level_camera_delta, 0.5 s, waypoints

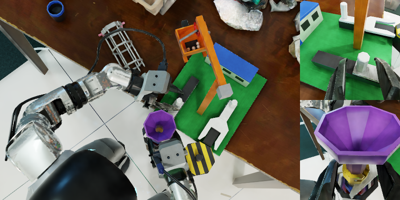R 26 909 140, -27 27 92, 96 2 28, 48. L 69 931 223, 91 34 -26, -26 -2 -96, 37. Camera 987, 0 97 24, 100 0 0

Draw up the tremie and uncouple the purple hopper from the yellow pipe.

R497504504499501500499 L500502500501500500486
